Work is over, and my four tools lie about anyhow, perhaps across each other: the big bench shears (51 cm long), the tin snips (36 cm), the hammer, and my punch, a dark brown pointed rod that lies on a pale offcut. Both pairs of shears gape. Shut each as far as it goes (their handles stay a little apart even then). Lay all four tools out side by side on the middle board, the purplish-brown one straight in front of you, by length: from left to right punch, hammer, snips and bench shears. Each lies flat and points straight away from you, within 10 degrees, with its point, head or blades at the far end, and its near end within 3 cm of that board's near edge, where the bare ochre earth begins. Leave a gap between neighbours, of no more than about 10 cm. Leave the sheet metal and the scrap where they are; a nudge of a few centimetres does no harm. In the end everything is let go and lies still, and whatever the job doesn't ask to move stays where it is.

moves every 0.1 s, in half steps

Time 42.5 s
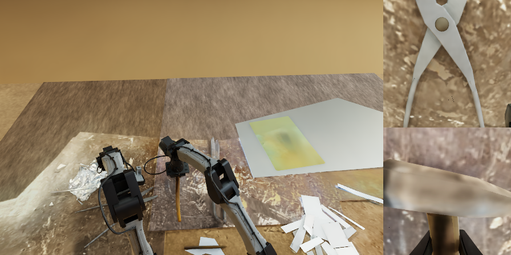C542 R485751433495598519598501518020 L430740398501600499552498414096

R499536488
R501538488496498496490
R501534488496498494490
R501528486496498494490
R501522488
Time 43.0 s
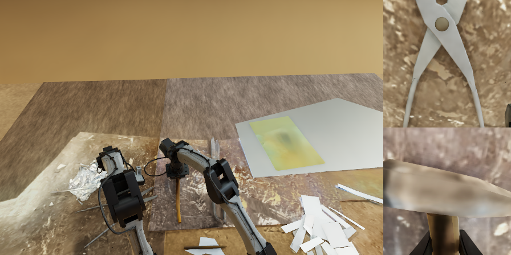C542 R485754433495598519598501518020 L430740398501600499552498414096

R499518488
R499518490
R499518490
R499516490
R499512492
R500506496
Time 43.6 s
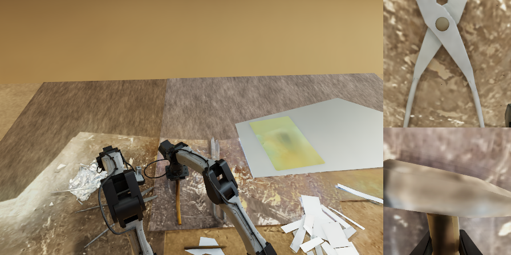C542 R485756432497598518598499519020 L430740398500600499552499414096

hold
hold
R502502498
hold
hold
R502502498
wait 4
R502502498500500500522 L500530500
R500502498500500500522 L498560502
R500500498500500500518 L500564494
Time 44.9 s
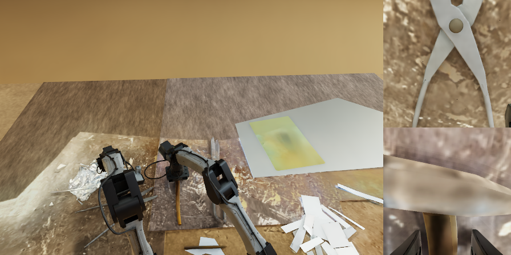C542 R486757431498598518598499519041 L428742400498600503552504415096

R496474502 L507584478490502495500
R496452502 L509602481488502495500
R494450506 L512594477486502493500
R495430510507500509500 L514582471484502493500
R506414500506500506500 L512568477486502493500
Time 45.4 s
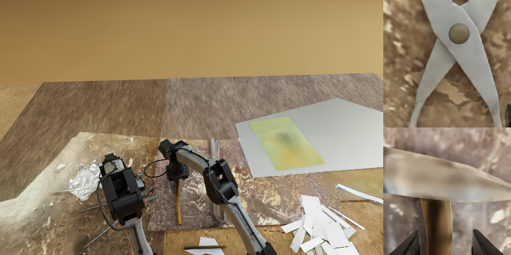C542 R487753429501599515598497519041 L428752401498600504552505415096

R506412502508500507500 L511558479488502493500
R514396503511500511500 L514552477486502493500
R526394498513500511500 L514544475488502493500
R539400487509500509500 L512540477488502495500
R541418487506498506500 L512538477488502495500
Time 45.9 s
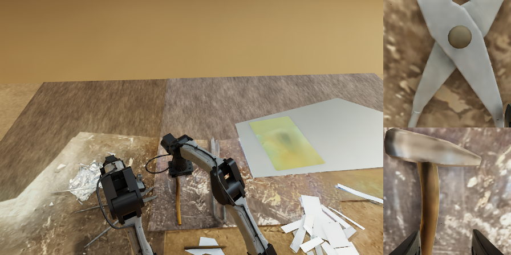C542 R491739426498598517598498519041 L428754400498600504552504414096

R541438491 L511538479488502495500
R537454491 L511538479488502495500
R531460492 L511530483490502495500
R524460494 L507518488494500498500
R522460496 L502506498
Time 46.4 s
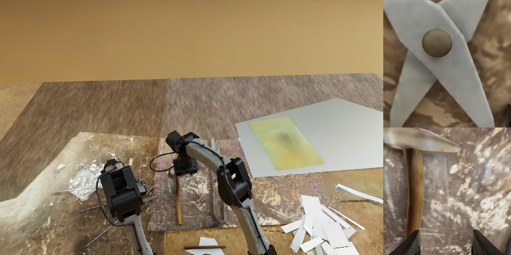C542 R496734423499599517598498519041 L429758398500600499551499414096

R520460497
R520462497
R520464497
R518466495
R514468499
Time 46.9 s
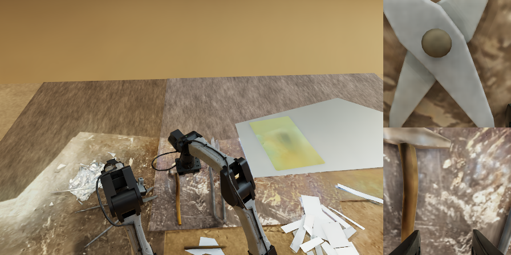C542 R499732422499598517598498519041 L429758398500600499551499414096

R510472501
R510476503
R508476503
R508476503
R508476503502500506500
R506478502
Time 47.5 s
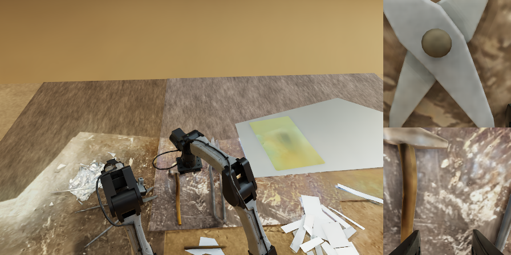C542 R500729422498598518598499519041 L429758398500600499551499414096

R502486500
R500496498
hold
hold
hold
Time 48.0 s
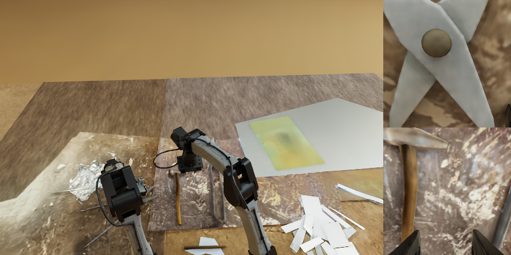C542 R500728422497598518598500520041 L429758398500600499551499414096

hold
L500500500500500500460
L500500500500500500460
L502498496500502498460
L502498494498502498460
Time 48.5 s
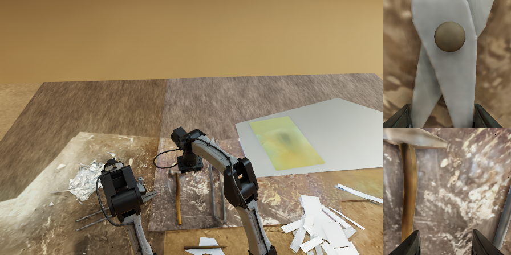C542 R500728422497598518598500520041 L429759398500600499552500415045

L504498494498502498460
L504498496500502498460
L504498498500502498460
L504498498500502498460
L504482498
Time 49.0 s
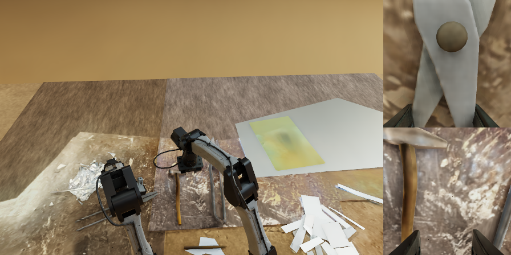C542 R500728422497598518598500520041 L429759398500600499552499415044

L504468498
L502440500
L497412512506502502490
L488394529514502507490
L479380545523502510490
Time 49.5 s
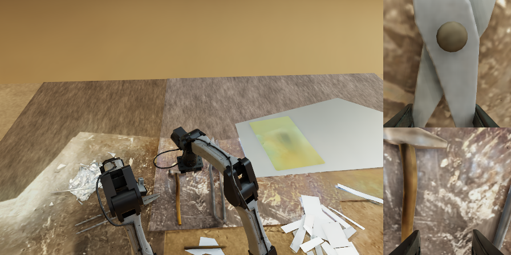C542 R500728422497598518598500520041 L432753393505599488552487415044

L479398543525502512490
L483418537525502512490
L486438533523502510490
L486444527521502509490
L488442529521502509490
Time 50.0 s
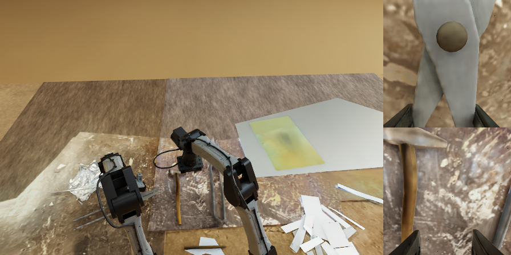C542 R500728422497598518598500520041 L431749394504599490552489415044

L488444529521502509490
L488448527520502507490
L491462517514500505490
L497482508506500502490
hold
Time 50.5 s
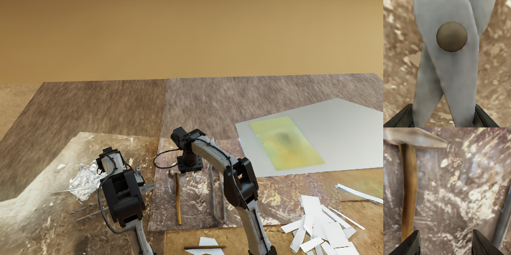C542 R500728422497598518598500520041 L429742398500600499551499414044

hold
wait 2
R526494494502502500500 L527502510500490500490
R555486486504504500500 L553502520500478500490
R551484487 L549502517500478500490
R555480488506500498500 L555502518500472500490
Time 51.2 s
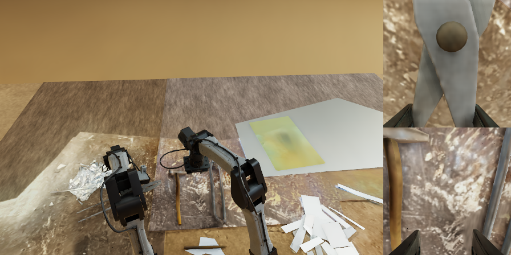C542 R507726420496598520599501516041 L435742401500600499556499417044

R561486484506498498500 L559502518500466500490
R578488477504500496500 L571502521500460500490
R555488488 L553502514498468500490
R553486488 L551502516498466500490
R559492486504498496500 L555502520500464502490
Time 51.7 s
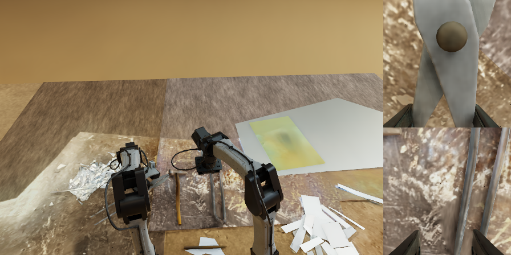C542 R520723416496597523599501514041 L447741404501600499569498428044

R577490481 L568502527500460502490
R553490488 L549502521500468502490
R551488487504498498500 L547506523498466502490
R557494484 L552510524496462502490
R576492479502500498500 L566514529496458502490
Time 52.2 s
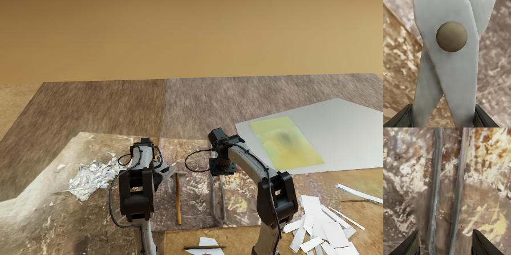C542 R534720413497596526599500511041 L460739409501600501581500441044

R551492487 L551520520494468502490
R549492485502496498500 L549520519494466502490
R555494484502496498500 L553520522494464502490
R574492479 L566520529494460502490
R578486479504496498500 L574520529494458502490
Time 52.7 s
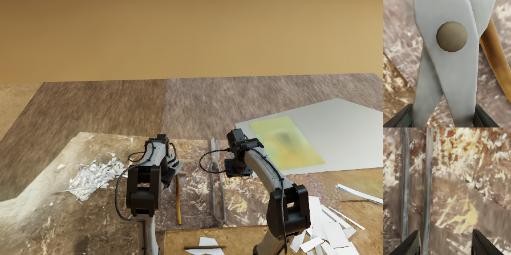C542 R549716409498595531600500507041 L473739414501600501590499456044

R576486479502496498500 L574520529494456502490
R574490477502494498500 L572520529494454504490
R545498483498492500500 L547522519496464504490
R545500481498492500500 L549522519496464504490
R552498479496492500500 L554522524496462504490
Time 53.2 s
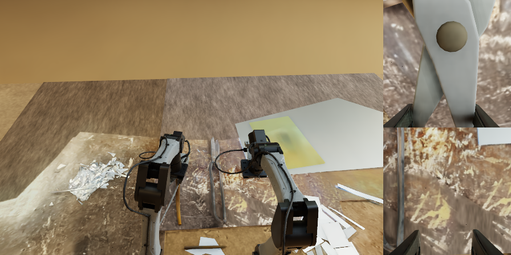C542 R564712406499594535600500504041 L485739419501600500597499476044

R570494475498496500500 L568522533496460504490
R543496485498492500500 L549524521496470504490
R535500486498490500500 L551524520496466504490
R535502484496490502500 L557522522494462504490
R545500483498494502500 L566522531496460504490
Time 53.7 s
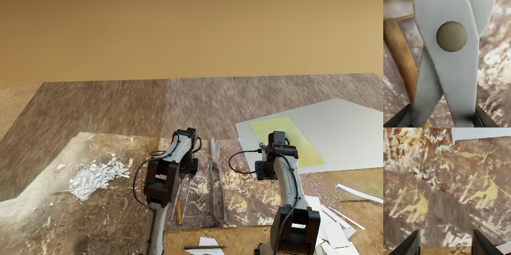C542 R576710403500593537600499502041 L498739424502600500600498494044

R525500490498492502500 L572544529498462504490
R504504496496492502500 L562558524496464504490
R492508497496492502500 L545562515494468506490
R494508500496494502500 L523566510494476506490
R494508500496494502500 L510562507498484506490
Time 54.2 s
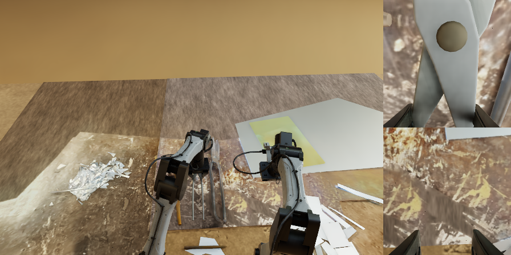C542 R578709402499593538600499504042 L509745428502600500599498510044

R494508500496496502500 L502560506498490504490
R496508500496496502500 L496562494494494506490
R498508500 L493568481489496509490
R498508502 L491570481487496509490
R500506502 L493566483489498509490
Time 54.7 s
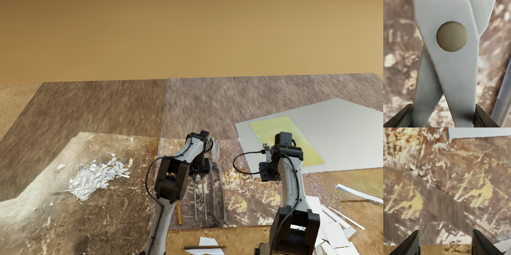C542 R578709401498593537600500506042 L510749430503600503599497513044

R500504502 L493566483489498509490
L491564481489498507490
L491562481489498507490
L491556481489498509490
L493550481489498509490
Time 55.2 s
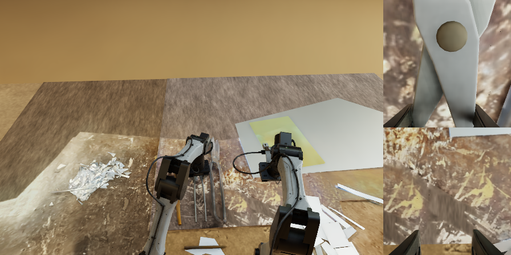C542 R578710401498593536600500506042 L510752430503600502599497513044

L493548483489498507490
L493546483491498507490
L493546483491498507490
L493544483491498507490
L493538483491498507490
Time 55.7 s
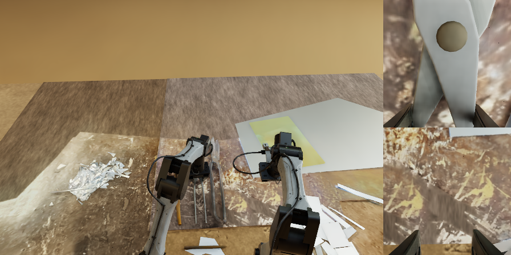C542 R578710401498593536600500506042 L509755429502600500599498514044

L497524490494500506490
L496510496
hold
hold
L498500502500500502518
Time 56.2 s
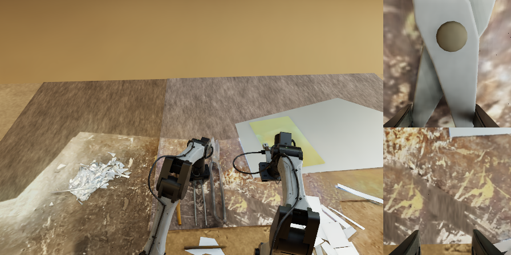C542 R578710401498593536600500506042 L509757428501600498599500514045

L498500502500500502518
L498500502500500502516
hold
hold
hold
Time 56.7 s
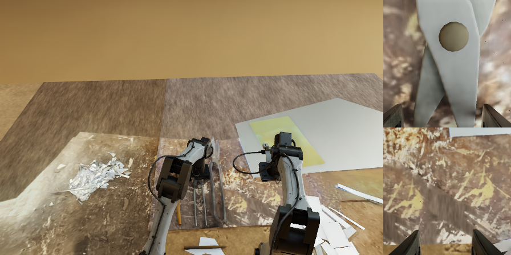C542 R578710401498593536600500506042 L509757428500600498599500514060

L500478502
L500458502
L502438504
L504426506
L505424490506508496500
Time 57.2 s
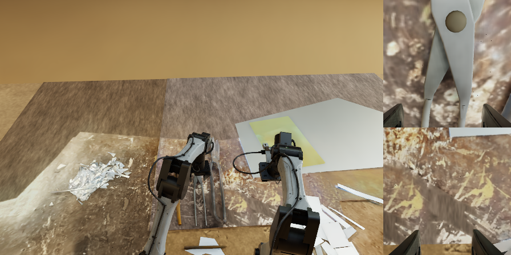C542 R578710402498593536600500506042 L509749427499600496599502514060

L506424474506518496500
L507434454506532496500
L506446440506544494500
L503468426502552496495
L501484422500556498495
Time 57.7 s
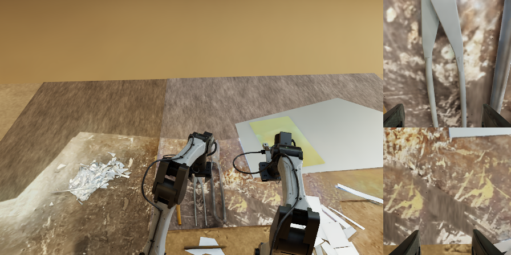C542 R578710402498593536600500506042 L510741418499600498600501494058

L502492420500558498495
L502490420500558498500
L502488420502558496500
L501488422502558496500
L502490420502558496495
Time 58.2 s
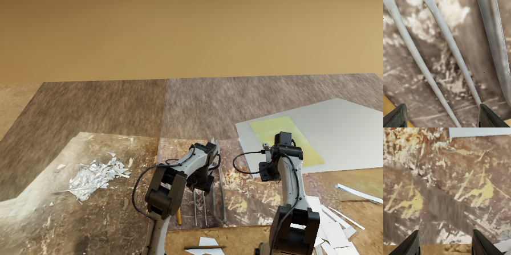C542 R578710402498593536600500506042 L511741402499600497592500460054

L502492420500558498495
L500494420500556498495
L499494422502556498500
L499496422502556496500
L500496420500556496500
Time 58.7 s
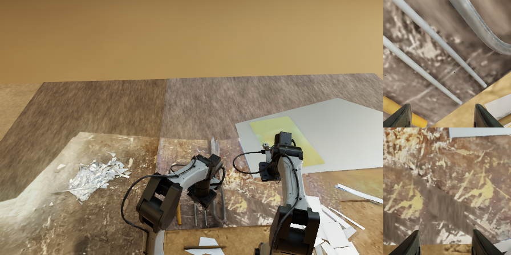C542 R578710402498593536600500506042 L512740387498600498573500432049

L500498420500556498495
L500500420500556498495
L500502420500556496495
L497502422500556496500
L497502422498556498500
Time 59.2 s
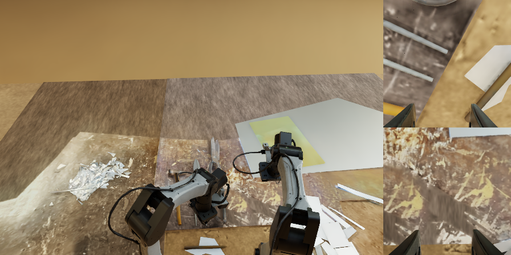C542 R578710402498593536600500506042 L513740372498600499545500411042

L499502424498552498500
L496504446498538498500
L493504449498534498495
L491506453498530498495
L493506451498530498500
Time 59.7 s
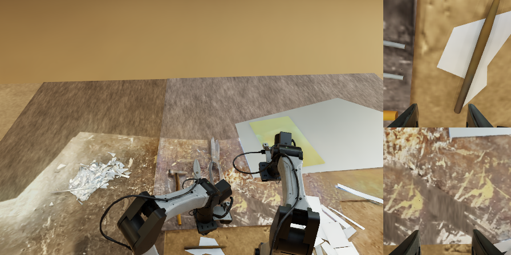C542 R578710402498593536600500506042 L513739362499600500522500402038

L493504457498526498500
L494504470498518498500
L492506473498516500500
L490506473496514500500
L490508469496516500500
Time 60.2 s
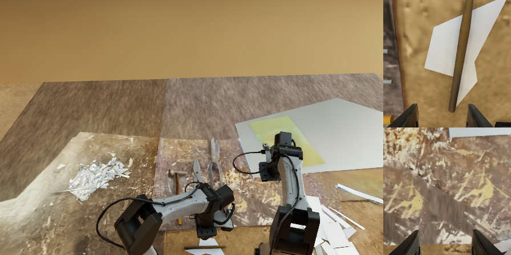C542 R578710402498593536600500506042 L514739358499600500512500401038

L490506469496516500500
L490506467496516500500
L488506473496514500500
L487506479496510500500
L487506483496506500500
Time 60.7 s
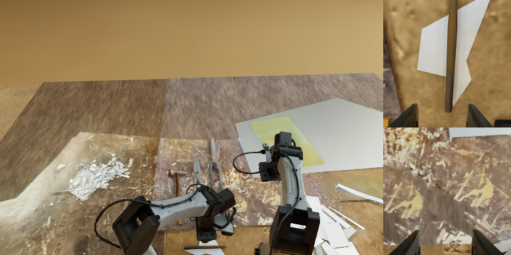C542 R578710402498593536600500506042 L514739355499600500505500400038

L489506483
L489506483
L487506485
L491504489
L494502494
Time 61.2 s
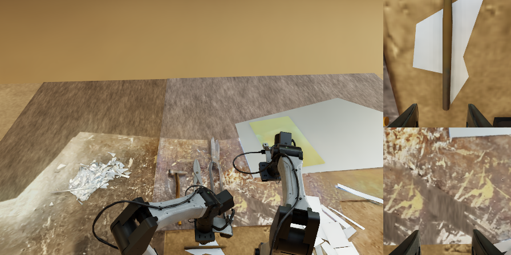C542 R578710402498593536600500506042 L513740354499600500504500400038

L498502496
hold
hold
hold
hold
L502530498500502498500
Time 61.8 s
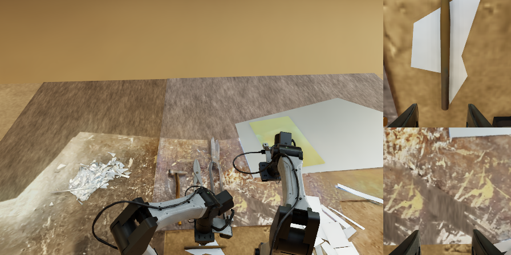C542 R578710402498593536600500506042 L513741354499600500503500400038

L504554498
L502556496500504502500
L500552496
L500550498
L500548498
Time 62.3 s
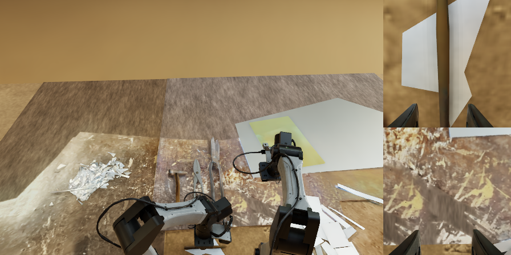C542 R578710402498593536600500506042 L513749353501600500502500400038

L498542498
L500536500
L500528500
L500524500
L500524500
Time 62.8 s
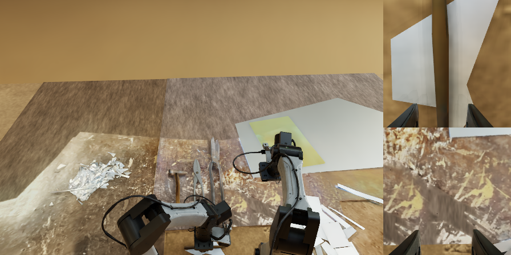C542 R578710402498593536600500506042 L513755353500600500502500400038

L500526500
L498526500
L498522500
L498516500
L500512500
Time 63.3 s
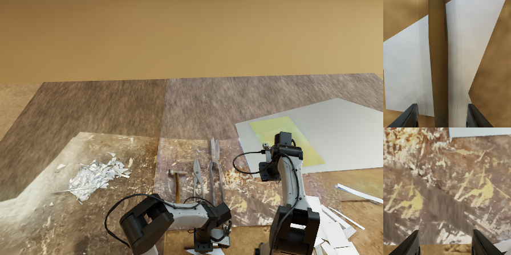C542 R578710402498593536600500506042 L513758353500600500502500400038

L500510500
L500510500
L500508500
L500504500
hold
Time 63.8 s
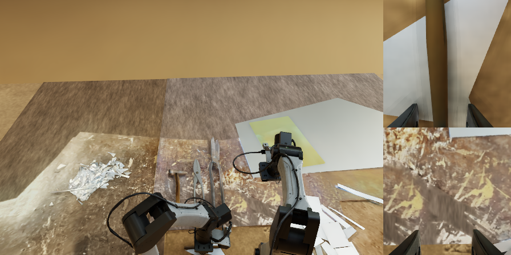C542 R578710402498593536600500506042 L513759353499600499501499400038

hold
hold
L500500502500500500462
L500500502500500500462
L500500502500500500487
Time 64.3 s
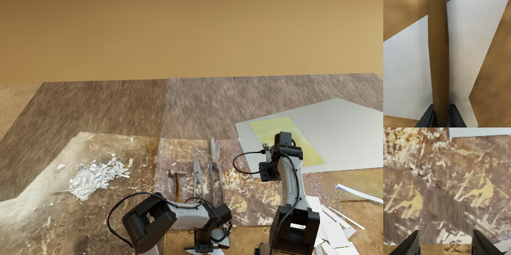C542 R578710402498593536600500506042 L513759353499600499501499400011

L500500500500500500490
L500500502500500500490
L500500502500500500490
L500478502
L500456500
L504424504
L521396513507500490490
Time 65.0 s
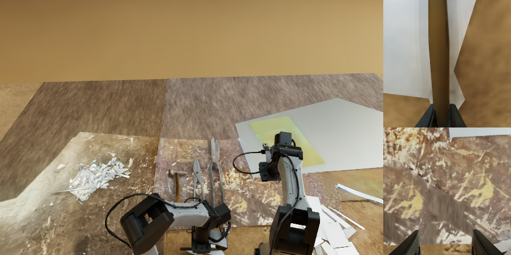C542 R578710402498593536600500506042 L509755350492600495501495400011

L535414522509500485490
L531446520509500485490
L519472513507500490490
L513476509505498492490
L513476509505498492490
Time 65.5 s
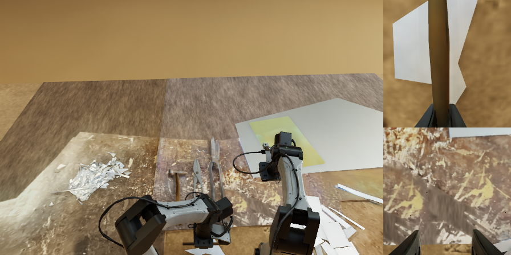C542 R578710402498593536600500506042 L512748352496600497501497400011

L513476509505498492490
L515478511505498492490
L512486507504500494490
L506494504
L500498500
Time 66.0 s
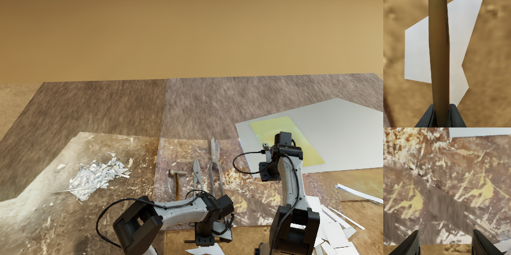C542 R578710402498593536600500506042 L513746353499600500501500400011

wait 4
L489500509500488500490
L479500519500478500490
L464500528500464500490
L454502533500456500490
L448506534498452502490
L444512530496450504490
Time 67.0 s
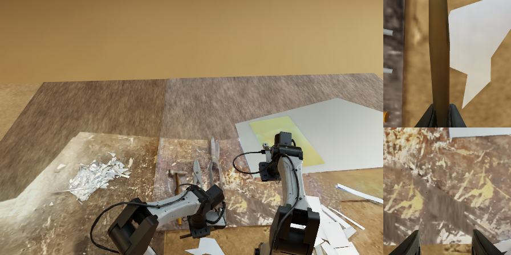C542 R578710402498593536600500506042 L508744361502600502526501403011

L440514526494450506490
L440516524494450504490
L440514524494450504490
L440516522494450504490
L442516522494450504490
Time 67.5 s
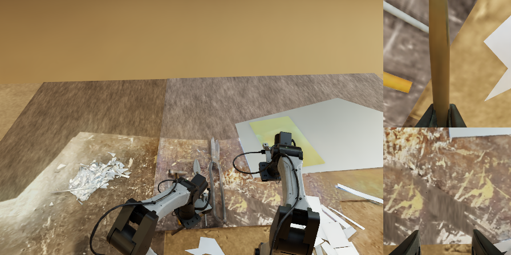C542 R578710402498593536600500506042 L497744370501600501557501418011

L444516522494450504490
L446516524494450504490
L448516526494450502490
L450514531494448502490
L451510537496448502490
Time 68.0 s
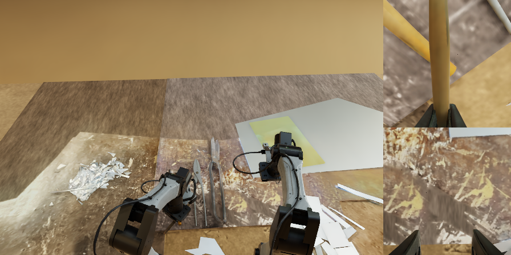C542 R578710402498593536600500506042 L486744376500600500581500442011

L455508541496448500490
L455508541498450500490
L453510539498450500490
L453510539498448500490
L453510541496448500490
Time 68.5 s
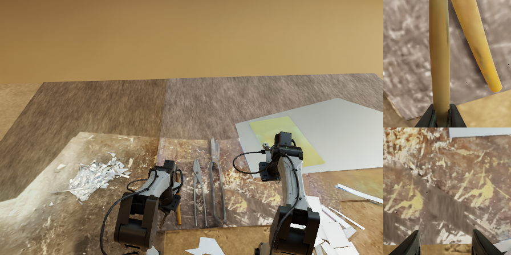C542 R578710402498593536600500506042 L476744384500600500596500472011

L455512541496448500490
L459518537498448500490
L464524532498448500490
L474538522496462500490
L483544515496476500490
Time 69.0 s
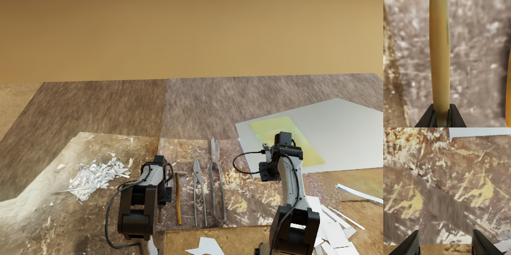C542 R578710402498593536600500506042 L469747391500600501600500501011

L488546505496488500490
L490544497494494500490
L491544487490496499490
L494548478488498499490
L494548476488498499490
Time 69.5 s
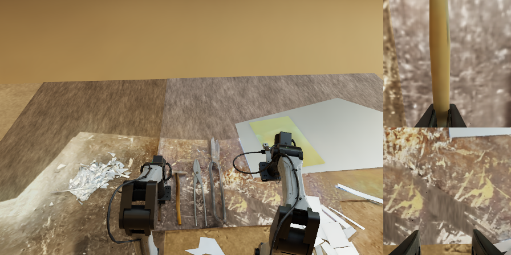C542 R578710402498593536600500506042 L468750395500600504600500504011

L496548474488498499490
L496548474488498499490
L496544474488498499490
L496538474488498499490
L496532474488498499490
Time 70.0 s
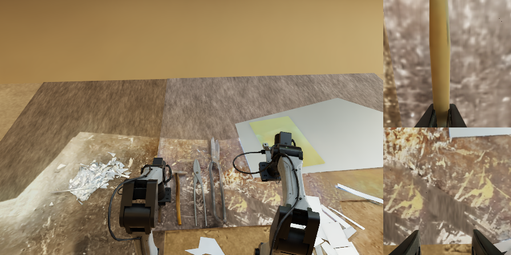C542 R578710402498593536600500506042 L468753395500600504600500504011

L496530474488498499490
L496530474488498499490
L497524480490500499490
L499514490
L500506496
